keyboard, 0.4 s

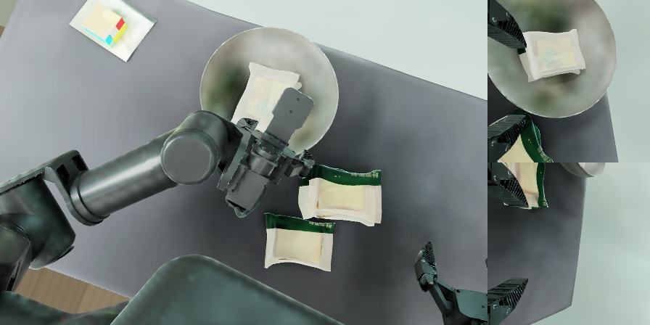R 389 764 -32, 16 60 78, 98 -1 -19, 105. L 69 788 171, 24 88 41, 85 1 -52, 101. Camera 947, 0 99 16, 100 0 0

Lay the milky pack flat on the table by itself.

L> a11 f14 w40 q9 x1
